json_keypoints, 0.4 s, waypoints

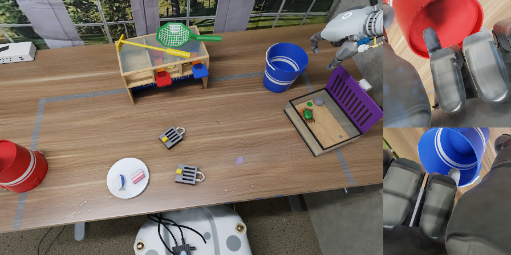R 585 -436 257, 7 -29 -95, -98 -19 -1, 50, tips -62 -132 235, -58 -192 236, -23 -143 136, -2 -144 133, 17 -150 125. L 418 506 162, 1 17 -98, 100 -7 0, 34, tips -79 142 219, -80 186 221, -45 148 126, -24 151 123, -4 157 116. Camera 158 3 772, 46 -6 -89, -15 -99 -1
{"right": {"points": [576.9, -400.9, 371.2, 619.1, -429.6, 257.1, 550.6, -442.6, 256.3], "thumb": [-62.4, -132.1, 234.8], "index": [-58.0, -192.5, 236.3], "middle": [-23.2, -142.5, 136.3], "ring": [-2.2, -144.2, 133.0], "little": [17.5, -150.2, 125.2]}, "left": {"points": [416.7, 485.2, 280.3, 444.8, 504.2, 162.0, 390.6, 507.8, 162.2], "thumb": [-79.2, 141.5, 219.4], "index": [-79.7, 186.0, 221.0], "middle": [-44.9, 148.0, 125.8], "ring": [-24.1, 150.6, 123.1], "little": [-4.4, 156.8, 115.8]}}

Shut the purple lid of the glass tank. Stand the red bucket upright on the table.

{"right": {"points": [546.4, -439.9, 368.5, 592.2, -471.9, 255.7, 517.6, -487.7, 255.6], "thumb": [-63.3, -130.2, 234.9], "index": [-58.9, -194.8, 236.4]}, "left": {"points": [416.7, 485.5, 280.2, 444.4, 504.4, 161.9, 390.8, 507.9, 162.1], "thumb": [-79.5, 141.2, 219.5], "index": [-79.9, 186.6, 221.1]}}
